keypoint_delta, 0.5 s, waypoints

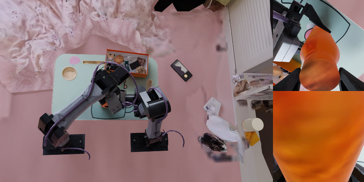R -11 1068 206, -100 10 0, -1 -4 100, 69. L -12 942 200, 1 100 1, -82 1 -57, 47. Camera 1164, 13 96 23, 99 -13 0

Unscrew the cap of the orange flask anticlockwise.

R502506496499502546501509464 L500504501547499515449501481
